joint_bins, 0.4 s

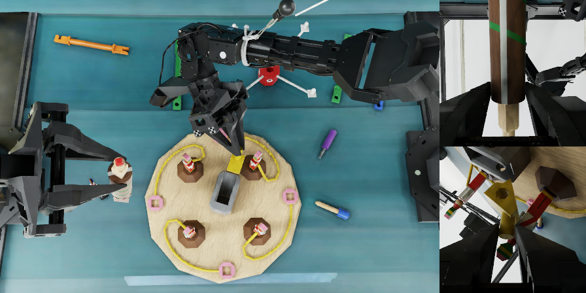R joints -20 49 -33 39 114 -1, 37 -25 96, -73 -36 -58, 68 -42 -60, 14. L joints -25 -36 39 39 42 131, -55 141 299, 9 -83 -55, 100 9 2, 29. Camera -160 12 775, 28 -1 -96, 0 -100 1

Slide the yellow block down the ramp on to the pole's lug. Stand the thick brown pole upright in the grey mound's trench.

128 130 128 127 127 127 0 157 156 131 171 61 100 67
